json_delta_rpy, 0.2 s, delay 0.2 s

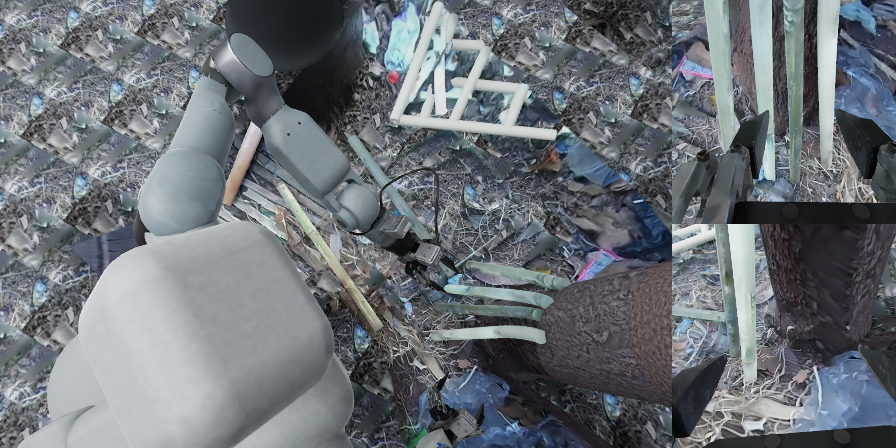R 297 -312 221, 79 24 -56, 28 -96 -3, 101. L 391 -88 304, 38 -79 -47, -89 -45 5, 53. Camera 108 -55 1352, 13 21 -97, 84 -54 0

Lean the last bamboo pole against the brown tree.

{}
